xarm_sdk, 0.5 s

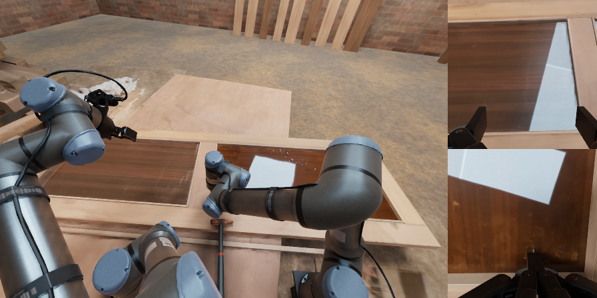R 376 78 19, 0 0 -100, -100 0 0, 1. L 373 412 410, 50 -1 -87, -2 -100 -1, 87. Camera -99 18 882, 69 3 -72, 6 -100 2
right.set_servo_cartesian([376.3, 77.9, 18.6, -179.8, 0.0, -90.2])
right.set_gripper_position(9)
left.set_servo_cartesian([373.1, 412.3, 410.1, -179.5, -29.7, -1.6])
left.set_gripper_position(848)

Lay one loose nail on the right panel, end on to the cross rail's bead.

right.set_servo_cartesian([376.3, 77.9, 18.6, -179.8, -0.1, -90.3])
right.set_gripper_position(182)
